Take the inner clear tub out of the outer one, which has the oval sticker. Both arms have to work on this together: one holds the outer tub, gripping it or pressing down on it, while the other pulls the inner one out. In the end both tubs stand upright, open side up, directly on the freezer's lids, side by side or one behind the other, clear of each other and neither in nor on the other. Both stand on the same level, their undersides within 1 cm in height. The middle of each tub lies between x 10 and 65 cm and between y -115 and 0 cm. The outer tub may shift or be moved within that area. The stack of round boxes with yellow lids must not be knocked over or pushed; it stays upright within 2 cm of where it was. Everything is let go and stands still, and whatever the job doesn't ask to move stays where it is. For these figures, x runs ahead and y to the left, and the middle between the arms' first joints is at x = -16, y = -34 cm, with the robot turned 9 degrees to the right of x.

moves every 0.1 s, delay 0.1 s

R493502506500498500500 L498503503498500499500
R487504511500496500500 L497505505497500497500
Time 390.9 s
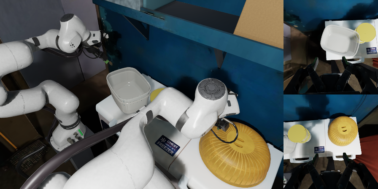C544 R574652372531588536572503431091e462608273 L439656495531589532573499431091e351607375

R474507522500492499500 L494511511493501494494
R464508531500489499500 L493515515491502492494
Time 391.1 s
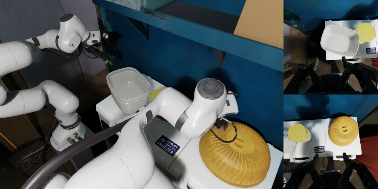C544 R572654374530589536574502433091e463608272 L438657496532590530573497432090e351606376

R450511542501486498491 L491520521488503489488
R441513549501483497491 L492523526486503487493
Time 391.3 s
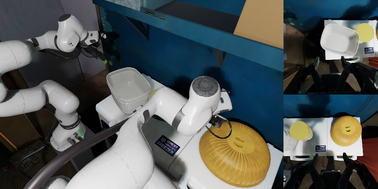C544 R567655378528589536577501437090e464608270 L436659497535590527573492432085e351605377

R435515554502482497489 L493525529484503486488
R433516555502482497500 L494524531483503485494
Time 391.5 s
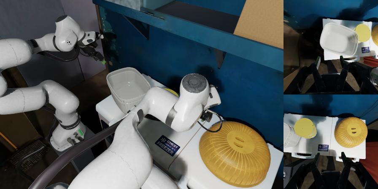C544 R556658388525589539584500447082e468608267 L433664501543588518571479432078e350602383

R433516555502482498492 L494523533483503486488
R435516555501482498495 L493522535483503486492
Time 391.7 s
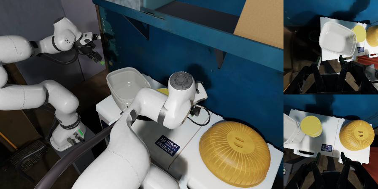C544 R548660394523588541588499453078e470608266 L431667503549586512569470434072e349600387

R436517556501482499492 L493523535483503487488
R436518558500482499500 L492523534483504487494
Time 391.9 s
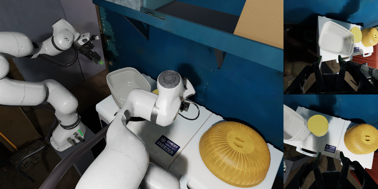C544 R536662403519588544594497465073e476605265 L429672509558582503564457437064e348596397

R436519559499482499492 L493524530483505487490
R435519560499482499495 L493523528482505487495
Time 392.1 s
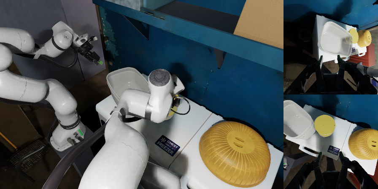C544 R526666411516587546597495475069e481601268 L428676513564577496560447440059e349593406

R435517562499482500491 L494523526482505488490
R434516564498482500495 L494523525483505488495
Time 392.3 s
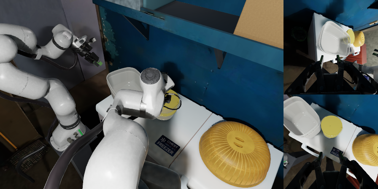C544 R516668418513587547599493484064e485596273 L426680515570571488554437445054e350591415

R434517565498481500492 L496524524483505488490
R433517566498481500500 L497524523484505488495
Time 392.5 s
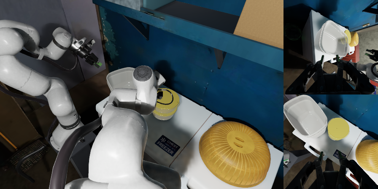C544 R507671426510587547599492494059e489591281 L426685518575563481548428450049e352590425

R433518566498481501492 L498522521486504490492
R453513550498486501500 L499514518490504493500
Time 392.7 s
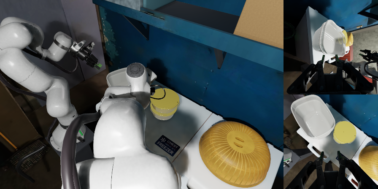C544 R497673434506588548600492503055e491586291 L425690520579556475543421456045e355590435

R453513550499485500500 L500512516490504492500
R451512553499483499495 L501512513487504489500
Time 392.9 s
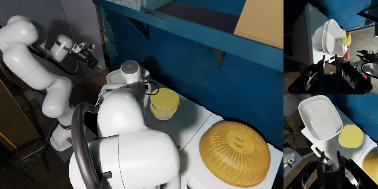C544 R490676440502588547599493509051e493583300 L425693522579554471541418459041e356591442

R442513559500480498495 L502516512485503485500
R435515564499479498492 L504521509482503482493
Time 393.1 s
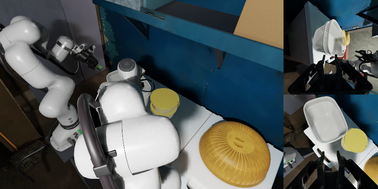C544 R482678447499588547598491518046e494582308 L424696524580550468538415463041e353594448

R433517566499478498500 L506523508480503481493
R434520569499479498493 L507525508479503480491
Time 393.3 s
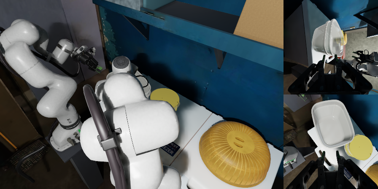C544 R472680454496589546595490528043e495581319 L424700524583542464531410469034e347601454

R437523571499481499500 L509526509479503480500
R446526568500486500494 L509524509481503482495
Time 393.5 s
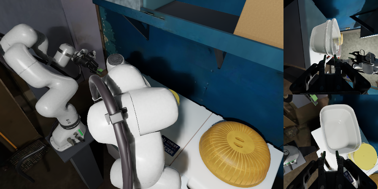C544 R462683462493589544591488539038e497582331 L425704524586531460523405478031e341610460

R453529565500490501500 L508523509482504483500
R463529557500494502500 L507519508485504486500
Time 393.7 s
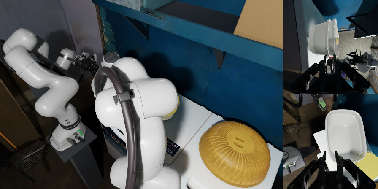C544 R456688470491590543588487545037e499585342 L427708524588520457516402485028e336618465

R469528549500496502500 L505516508487504488500
R478522540 L504512507489503491500
